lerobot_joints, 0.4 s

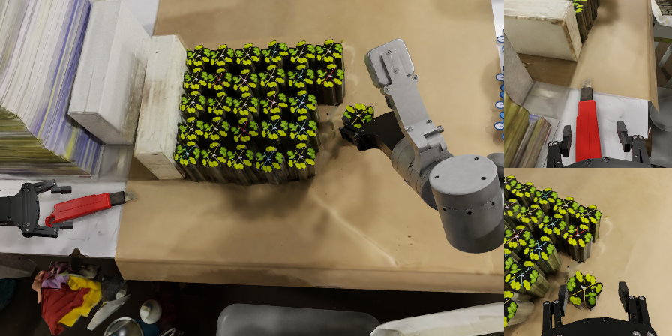R joints 96 82 -114 -126 92 21 -19, 454 -202 87, 71 36 -61, 45 -89 0, 64. L joints 58 80 -37 -96 -49 -8 -66, 316 319 49, 23 -79 -57, -96 -28 0, 59. Camera 152 -195 708, 32 25 -91, 7 -97 -24
{"right_j1.pos": 96.2, "right_j2.pos": 81.6, "right_j3.pos": -114.1, "right_j4.pos": -126.1, "right_j5.pos": 92.2, "right_j6.pos": 20.5, "right_j7.pos": -19.0, "right_grip.pos": 90, "left_j1.pos": 57.9, "left_j2.pos": 80.2, "left_j3.pos": -37.3, "left_j4.pos": -96.1, "left_j5.pos": -48.9, "left_j6.pos": -8.3, "left_j7.pos": -66.2, "left_grip.pos": 83}

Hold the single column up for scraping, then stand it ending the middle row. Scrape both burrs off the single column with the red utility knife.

{"right_j1.pos": 91.6, "right_j2.pos": 66.2, "right_j3.pos": -99.5, "right_j4.pos": -126.5, "right_j5.pos": 128.2, "right_j6.pos": 22.1, "right_j7.pos": -59.2, "right_grip.pos": 91, "left_j1.pos": 57.9, "left_j2.pos": 80.2, "left_j3.pos": -37.3, "left_j4.pos": -96.1, "left_j5.pos": -48.9, "left_j6.pos": -8.3, "left_j7.pos": -66.2, "left_grip.pos": 83}
